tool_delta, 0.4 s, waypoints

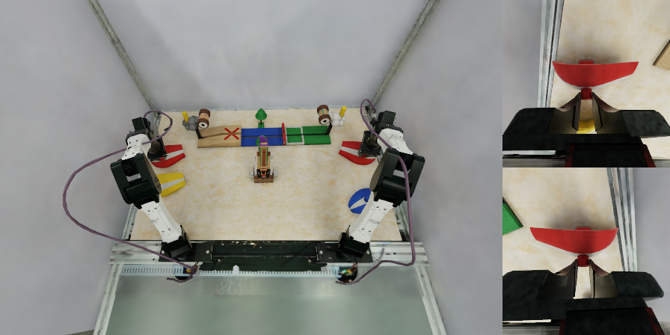R 474 905 567, 15 91 39, 94 0 -35, 22. L -450 906 570, -13 91 40, 95 -1 31, 22. Camera 972, -3 87 49, 100 4 0

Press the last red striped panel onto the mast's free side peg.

R507491476501501499478 L508510476500500501478
